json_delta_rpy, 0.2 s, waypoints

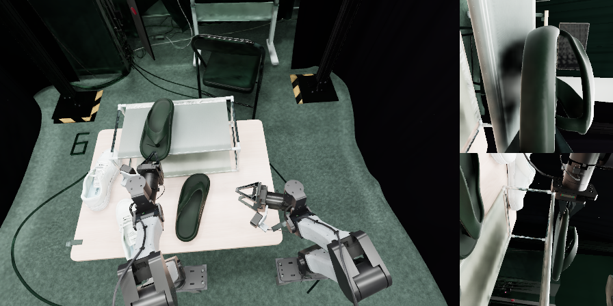R 230 -15 170, 29 95 -10, -6 12 99, 97. L 381 281 222, 99 -5 -11, 11 1 99, 15. Camera -89 42 995, 51 -3 -86, -8 -100 -1

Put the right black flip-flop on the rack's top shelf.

{"right": {"grip": 1.00}, "left": {"position": {"x": -2.4, "y": 8.0, "z": -17.4}, "rotation": {"roll": 0.4, "pitch": 2.2, "yaw": 2.4}, "grip": 0.00}}
